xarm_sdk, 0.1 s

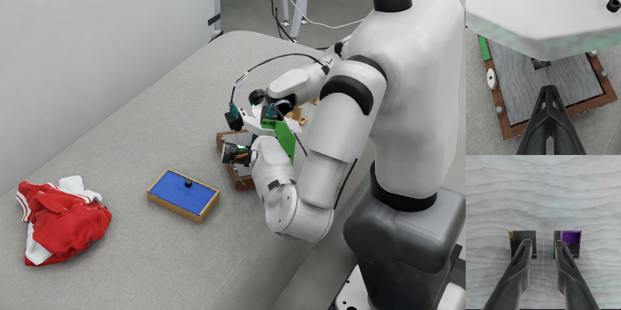R 256 -8 29, 29 14 -95, 73 -68 12, 16. L 206 47 90, 45 -72 -53, -88 -47 -10, 0. Camera -232 934 895, 38 -67 -64, -87 -50 1
right.set_servo_cartesian([255.5, -8.1, 28.8, 172.8, -17.1, 49.0])
right.set_gripper_position(334)
left.set_servo_cartesian([205.9, 47.1, 89.7, -168.8, -57.4, -71.2])
left.set_gripper_position(0)

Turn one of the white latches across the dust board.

right.set_servo_cartesian([252.2, -10.6, 43.7, 172.8, -17.1, 49.1])
right.set_gripper_position(317)
left.set_servo_cartesian([205.9, 47.1, 89.8, -168.8, -57.4, -71.2])
